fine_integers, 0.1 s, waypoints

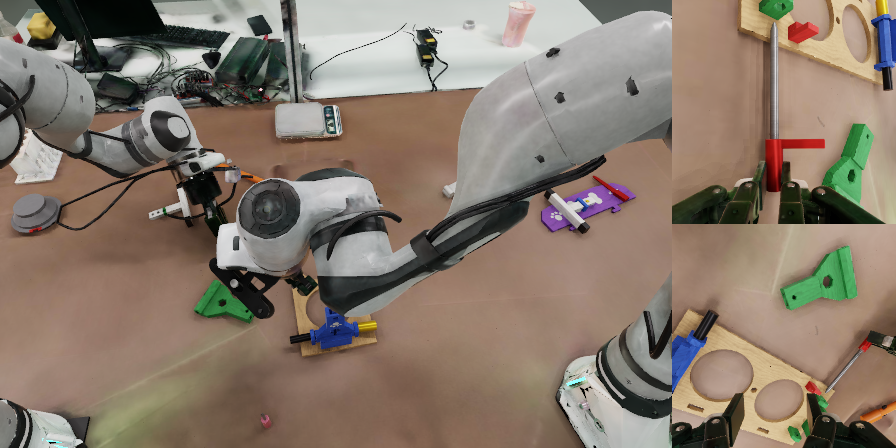R 232 56 171, 34 4 -94, 70 65 28, 56. L 414 197 27, -63 -31 -71, -73 -6 68, 15. Camera -202 3 857, 62 -6 -79, -10 -99 0
23233,5585,17119,11651,25759,2564,5562,41372,19673,2703,18440,-15358,-4000,1532

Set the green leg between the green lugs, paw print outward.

23202,7097,15587,14231,25230,3236,5604,41301,19724,2773,18350,-15271,-3984,0
